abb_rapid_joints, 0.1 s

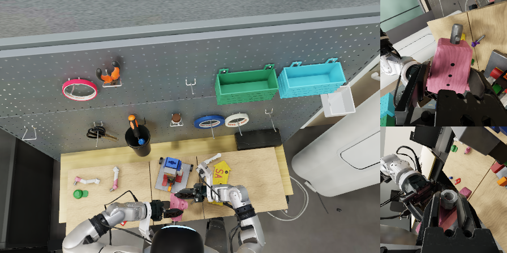R joints -32 -22 19 8 68 69 33, 219 35 210, -7 96 -28, 39 -23 -89, 22. L joints -17 70 -40 -29 83 -33 5, 171 38 188, 18 -84 -51, 43 54 -73, 57. Camera 75 -10 1257, 36 2 -93, 8 -100 1
T_ROB_R: MoveAbsJ [-31.9,-22.4,18.6,8.3,68.4,69.4,32.7], vmax, fine, tool0;
T_ROB_R: g_MoveTo 21.9;
T_ROB_L: MoveAbsJ [-16.7,69.6,-39.8,-28.9,82.6,-33.3,5.5], vmax, fine, tool0;
T_ROB_L: g_MoveTo 57.3;

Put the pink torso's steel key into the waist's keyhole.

T_ROB_R: g_MoveTo 0.0;
T_ROB_L: g_MoveTo 22.6;
